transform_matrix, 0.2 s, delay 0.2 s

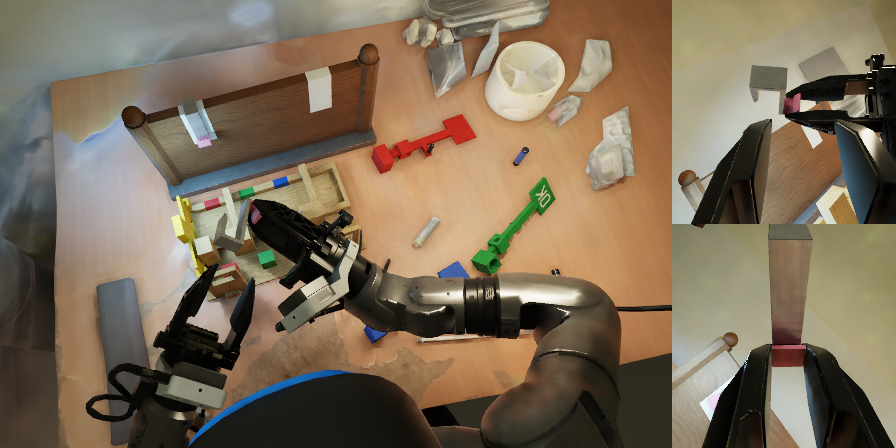R 292 -17 209, 72 55 42, 2 -62 78, 16. L 238 34 202, 59 -74 33, -58 -67 -46, 35. Camera 90 -14 687, 32 -14 -94, -40 -92 0
right matrix: -0.689 0.023 0.724 0.292 0.558 -0.621 0.551 -0.017 0.463 0.783 0.415 0.209; gripper: 0.016
left matrix: -0.564 -0.578 0.590 0.238 -0.079 -0.673 -0.735 0.034 0.822 -0.461 0.335 0.202; gripper: 0.035

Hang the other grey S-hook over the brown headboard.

right matrix: -0.516 0.073 0.854 0.337 0.531 -0.755 0.386 -0.025 0.672 0.652 0.351 0.242; gripper: 0.000
left matrix: -0.394 -0.706 0.588 0.273 -0.152 -0.581 -0.799 0.056 0.906 -0.405 0.122 0.242; gripper: 0.052
